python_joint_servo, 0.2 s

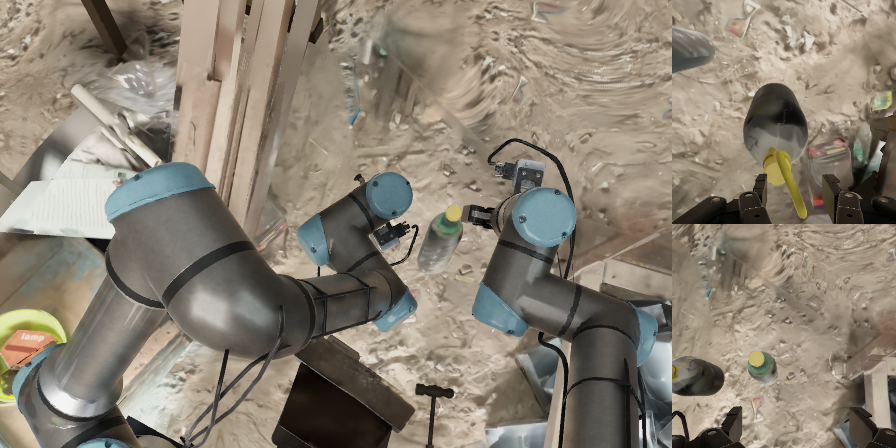R joints 94 -69 104 -143 -87 169, 638 -80 565, 30 7 -95, 26 -97 1, 87. L joints 62 -50 108 -146 -72 275, 605 193 353, 12 29 -95, -84 53 6, 50. Camera 156 -6 1675, 30 15 -94, 45 -89 0
right.servo_j([1.633, -1.203, 1.820, -2.494, -1.510, 2.956])
right.gripper.move(0.087)
left.servo_j([1.085, -0.875, 1.891, -2.553, -1.248, 4.794])
left.gripper.move(0.050)

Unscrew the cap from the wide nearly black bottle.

right.gripper.move(0.088)
left.servo_j([1.255, -0.886, 1.781, -2.475, -1.536, 5.074])
left.gripper.move(0.049)
